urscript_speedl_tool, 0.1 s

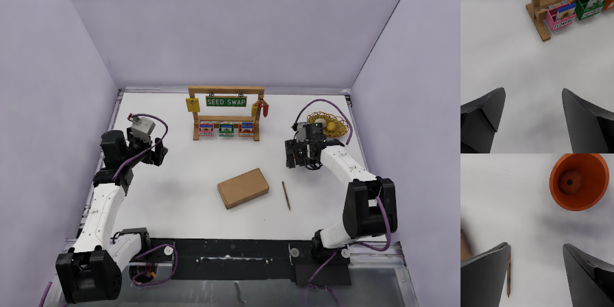R 266 892 473, -14 88 45, 98 5 21, 62. L -253 774 472, 38 43 82, 91 0 -42, 71. Camera 974, 1 87 50, 100 -1 0

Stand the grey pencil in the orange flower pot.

speedl(in_tool([-0.057, -0.056, -0.008, -0.01, -0.33, 0.00]), a=5) # right
rq_move(101) # right
speedl(in_tool([0.000, 0.000, 0.000, 0.00, 0.00, 0.00]), a=5) # left
rq_move(52) # left
